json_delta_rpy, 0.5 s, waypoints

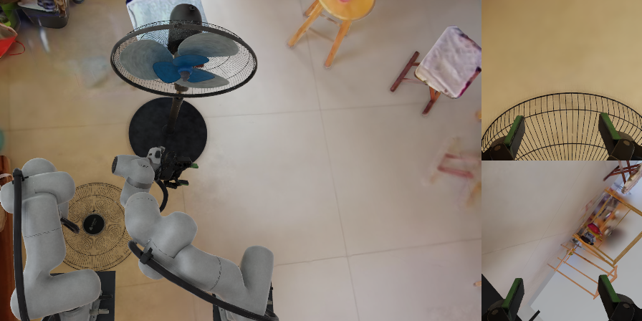R 454 -138 401, -1 -89 -46, 58 -38 72, 90. L 390 494 79, -1 -1 -100, 89 -45 -1, 91. Camera 0 -3 2250, 26 -17 -95, -5 -98 17

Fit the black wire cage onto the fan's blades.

{"right": {"position": {"x": -9.8, "y": -6.4, "z": -2.5}, "rotation": {"roll": -0.3, "pitch": 0.1, "yaw": -2.4}}, "left": {"position": {"x": 3.1, "y": -0.3, "z": 1.1}, "rotation": {"roll": 0.2, "pitch": -0.5, "yaw": 1.1}}}
